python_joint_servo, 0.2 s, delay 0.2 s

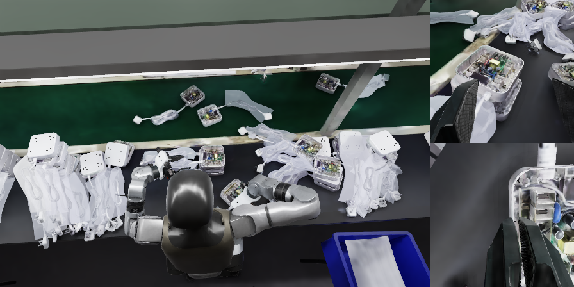R joints -52 -101 77 -42 2 1 46, 127 -171 61, -7 25 -97, 80 60 10, 3. L joints -22 30 10 -34 -23 59 -60, 269 47 180, 37 -89 -25, -91 -41 11, 56. Camera -167 -48 1075, 49 -3 -87, -7 -100 -1
right.servo_j([-0.901, -1.764, 1.338, -0.741, 0.027, 0.013, 0.807])
right.gripper.move(0.003)
left.servo_j([-0.389, 0.519, 0.172, -0.596, -0.406, 1.026, -1.050])
left.gripper.move(0.056)

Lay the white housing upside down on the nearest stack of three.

right.servo_j([-0.831, -2.037, 1.397, -0.772, -0.036, -0.115, 0.311])
right.gripper.move(0.000)
left.servo_j([-0.484, 0.369, 0.178, -0.719, -0.514, 1.403, -0.912])
left.gripper.move(0.055)
